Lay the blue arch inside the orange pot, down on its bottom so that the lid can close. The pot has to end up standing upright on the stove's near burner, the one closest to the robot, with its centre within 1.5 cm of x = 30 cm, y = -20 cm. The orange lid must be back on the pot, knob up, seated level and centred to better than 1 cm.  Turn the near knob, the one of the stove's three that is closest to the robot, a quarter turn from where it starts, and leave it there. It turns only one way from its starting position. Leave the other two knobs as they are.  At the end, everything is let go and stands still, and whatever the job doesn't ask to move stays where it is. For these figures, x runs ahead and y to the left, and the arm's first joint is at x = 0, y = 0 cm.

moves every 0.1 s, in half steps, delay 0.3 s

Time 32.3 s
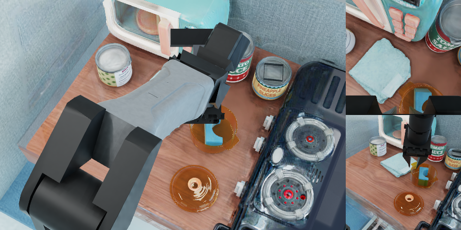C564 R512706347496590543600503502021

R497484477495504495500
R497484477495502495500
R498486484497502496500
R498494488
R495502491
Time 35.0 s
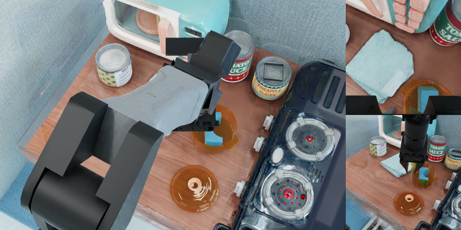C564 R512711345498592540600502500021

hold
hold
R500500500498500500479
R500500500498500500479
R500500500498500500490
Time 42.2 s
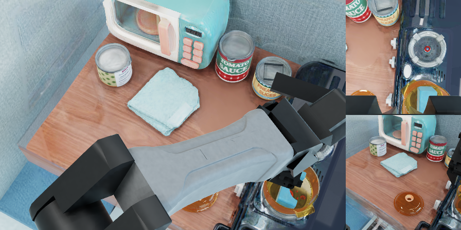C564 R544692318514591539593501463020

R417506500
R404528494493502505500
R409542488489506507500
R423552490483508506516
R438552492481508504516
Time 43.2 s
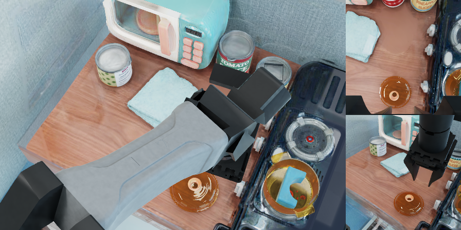C564 R518695318506595530594504467037

R486532496492506497507
R484532496492506499500
R486530496492504497500
R488530498492504497500
R488532496492504497500
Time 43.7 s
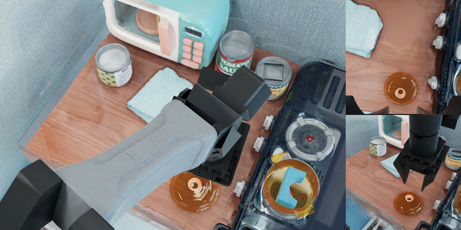C564 R514698317506596526594503465047

R488532496492504499500
R495528495494504497500
R498526498494504497500
R501524496496504498500
R500524498
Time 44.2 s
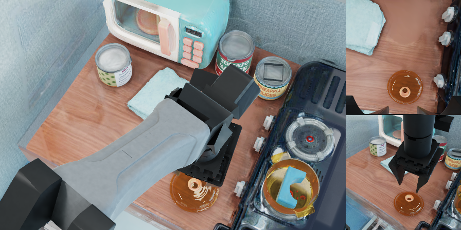C564 R512700317506597523594503465047

R500524498
R500524498
R500518498
R502512500
R502508502
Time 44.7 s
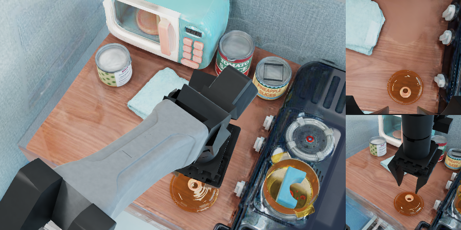C564 R511701317507597522593502464047

R500506500
hold
hold
hold
hold
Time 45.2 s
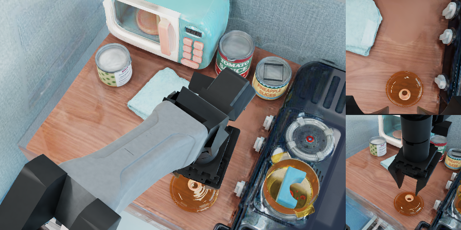C564 R512703317508597522593501463047

R502516502
R503528504
R505534505
R507528507
R511520511
R512516514
R511516511
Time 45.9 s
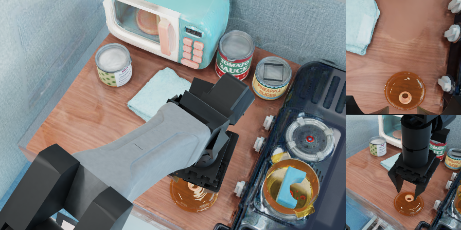C564 R511708317506598520593502463047

R509516509
R509516509
R509512509
R507506507
R505502505
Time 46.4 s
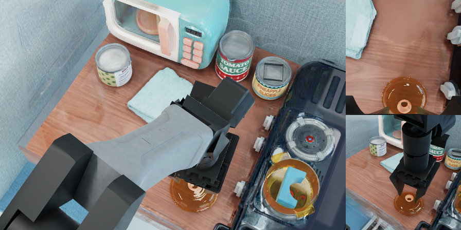C564 R513711318507598520593501463047

R504500502
hold
hold
hold
hold
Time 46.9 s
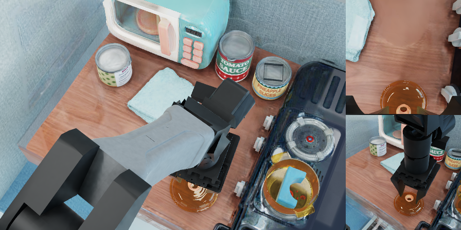C564 R513712318507598521593501463047

R502498500500500500464
R502498500500500500464
R502498500500500500478
R500498500500500500491
R500498500500500500491
R500498502500500500491
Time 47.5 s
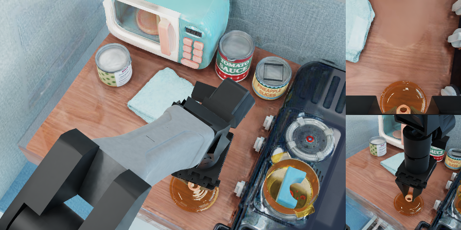C564 R513712319507597521593501463020

R502498500
R500498500
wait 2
R503472504
R505446507
R520400505
R532364502
R546356490
R550366472
R551408460493502505490
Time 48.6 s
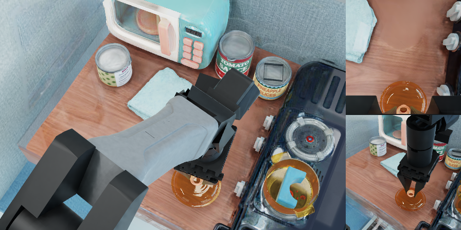C564 R516703321508597521593501463020

R552440458493506509490
R544468467493506511490
R552486474494508513490
R559490481496508512490
R568488487499510508490
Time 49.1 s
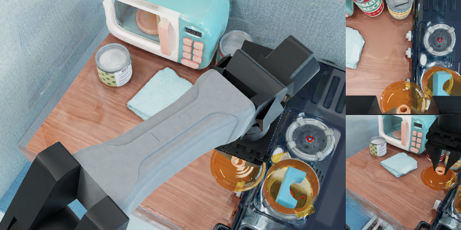C564 R532684318514597522590497456020

R554488491501508506490
R543492491501506506490
R535496492501506506490
R535498492503506506490
R529498494503506506490
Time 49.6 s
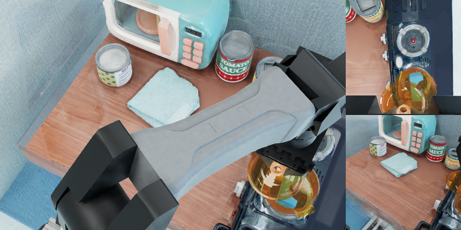C564 R545683315514597519586498449020

R519504496503502506490
R510508499503500506490
R504512499503498506490
R506512499503498504490
R508514499503498504490
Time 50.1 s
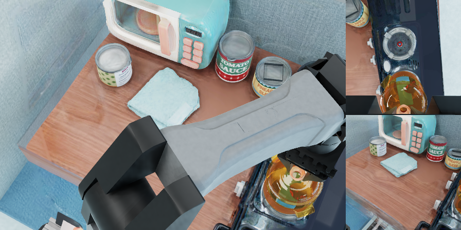C564 R551684313513598517584498446020

R510518501505498505490
R510518503506498503490
R507514505506498503490
R505510505
R503510504
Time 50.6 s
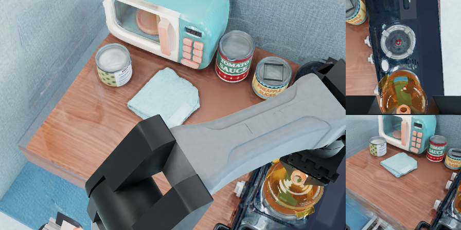C564 R552686312512598517584499446020

R503510504
R503510504
R501508504
R501506504
R500504502
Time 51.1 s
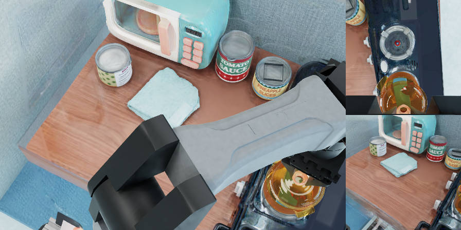C564 R553687313512598518584500446020

hold
hold
hold
hold
hold
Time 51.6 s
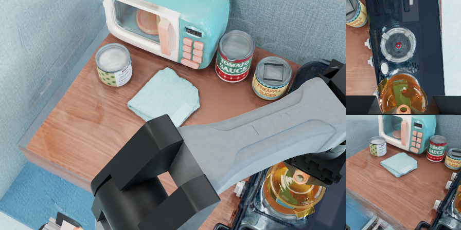C564 R553687313511597520585501447020

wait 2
R498506500
R498512500
R500516500
R502514500
R504508502
R504502502
R504502502
R504502502
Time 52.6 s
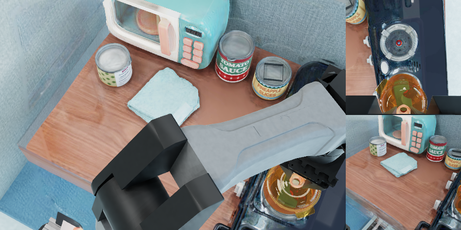C564 R552690313510598519584502446020

R504502502
R504502502
R504502502
R504502502
R504502502
R504502502
R504500502
R504500502
R504502502
R504500502500500498518
R504500502500500498518
R504500502500500498515
R500496500
R498496498
R496496498
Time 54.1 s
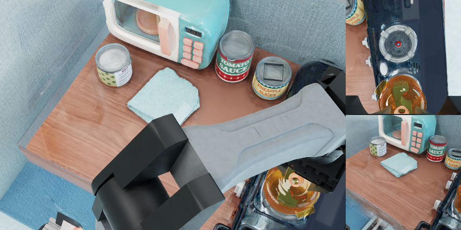C564 R553691313511597520584501447039

R496496498
R498476500
R500456502
R491454511494500499500
R480462518488498496500
R450488528476496495485
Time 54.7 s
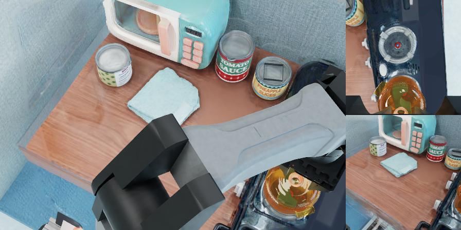C564 R554689313511597520584501447038

R428502539469496494485
R431506536469498492495
R428512527465502491496
R433514520461504487487
R433518518459506487500
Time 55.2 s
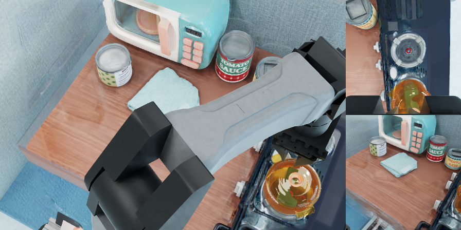C564 R547687323514598512588493453025

R437536518459504489500
R446550513457504488494
R472564500465506489493
R491570493471506488500
R504558488481506490505
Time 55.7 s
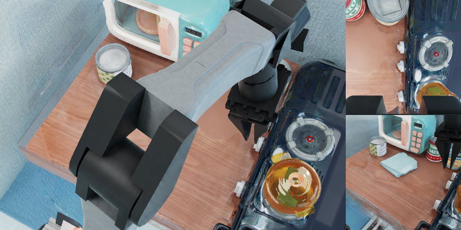C564 R534693332521598493589478460007

R514552488489504489496
R517546490495502489500
R517542490495502489500
R514530498497502492500
R513520492499502492500
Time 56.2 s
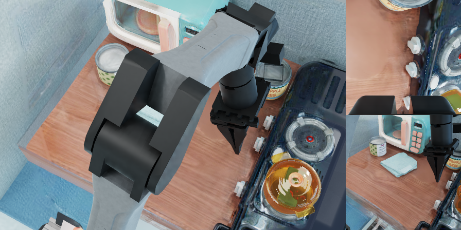C564 R532705330523595479588471463000

R510512483501502492500
R507508477501502494500
R509500477501502494500
R514492484505500493500
R516488488505500491500
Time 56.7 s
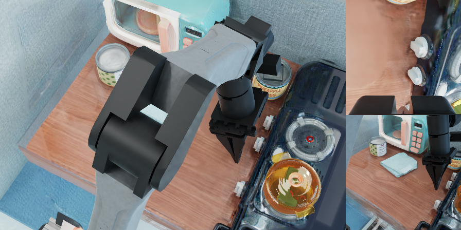C564 R532711327523594476588469464000

R514484488507498491500
R515478494507498489500
R516474498507500489500
R518474504507500489500
R518474504507500491500
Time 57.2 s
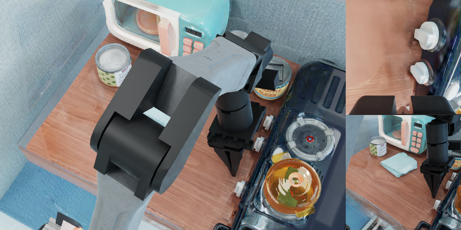C564 R531714323522594475588470464000

R516474504507500491500
R516474504507500491500
R514476504507500491500
R510486501503500494500
R504496499
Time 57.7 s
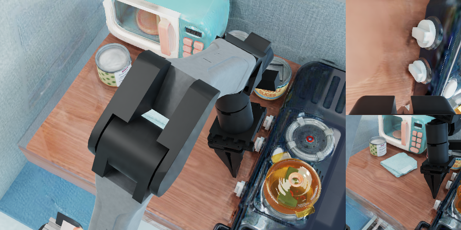C564 R532712323524594477587468463000

R499504496
R499504496
R496504498
R496504498
R496504498
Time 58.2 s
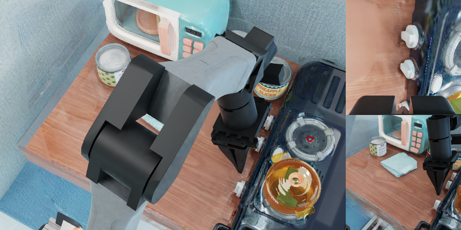C564 R534710324527594479586466462000

R496504498
R496504498
R498504498
R498504498
R495506489
R492508483
R489508476
R493502479
R499494492506498497500
R499490490506500497500
R496492485
R496494483
R496500485
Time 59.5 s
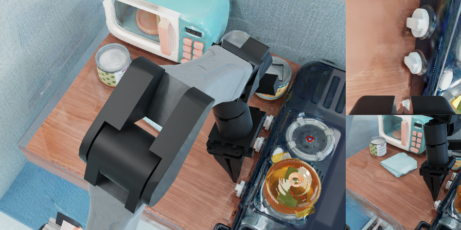C564 R531712320526594477587467463000

R499504492
R499504492
R499504492
R499504492
R499504492
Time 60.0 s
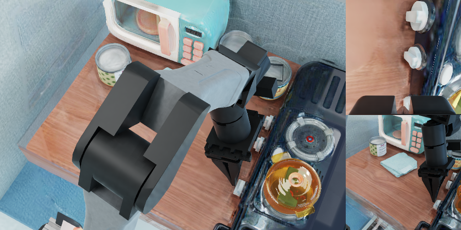C564 R531712319527594478587467463000

R499504492
R499504492
R499504492
R499504492
R499504492
R499504492
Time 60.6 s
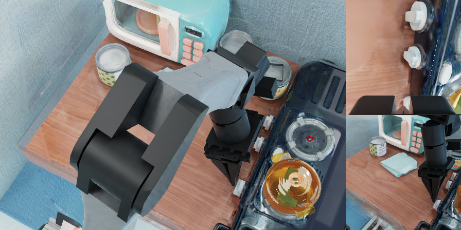C564 R531712319528594479586466462000

R499504492
R499504492
R499504492
R493496495
R486488498
R476470499
R466454500
R451424504500500502524
R442398509502500500524
R440392514502500498540
R445394517504502499536
R462424515504502499528
R475450509502504500506
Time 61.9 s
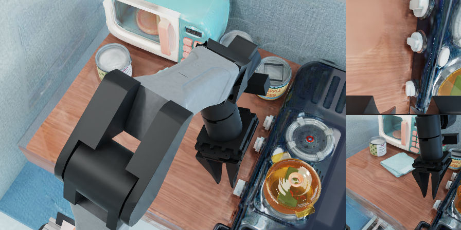C564 R524702317527594477587467464032

R483466508
R488472515
R491474521506502497500
R495474524508500497500
R495480522508500497500
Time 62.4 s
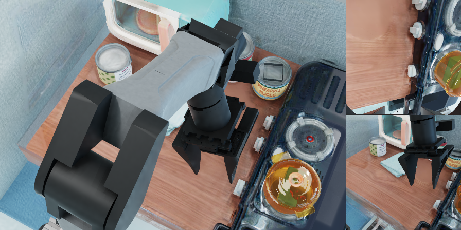C564 R520696316526593475587467464059

R495486511
R496492503
R496496501
hold
hold
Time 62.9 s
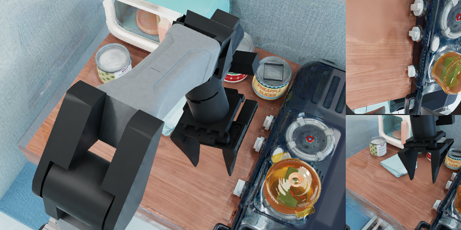C564 R520693319527594478586466462059

hold
hold
hold
hold
hold
hold
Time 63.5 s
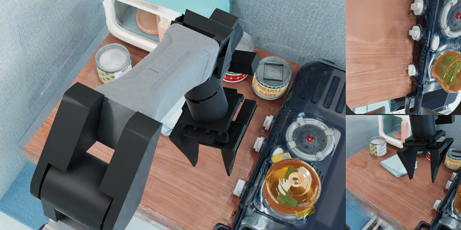C564 R520693319527594478586467462059

hold
hold
hold
hold
hold
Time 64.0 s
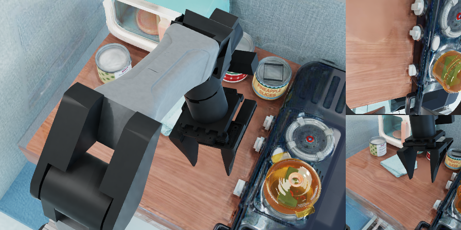C564 R520693319527594478586467462059

hold
hold
hold
hold
hold
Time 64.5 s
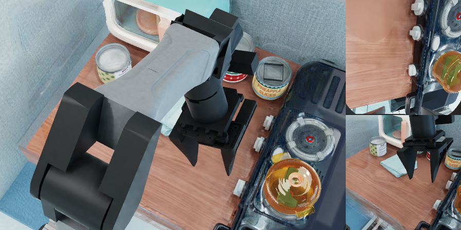C564 R520693319527594478586467462059

done
